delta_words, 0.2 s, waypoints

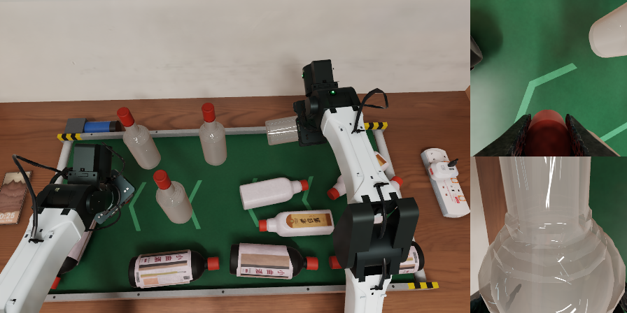R 167 686 458, -2 91 40, 13 40 -91, 66. L -293 687 273, -11 91 41, 69 -23 69, 29. Camera 843, -2 88 48, 100 2 0

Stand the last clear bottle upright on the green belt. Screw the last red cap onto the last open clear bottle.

R right 2 up 21 near 3 tipaway 7 ccw 10 tipright 8 close 41 L right 25 up 28 near 30 tipaway 4 ccw 8 tipright 11 close 29
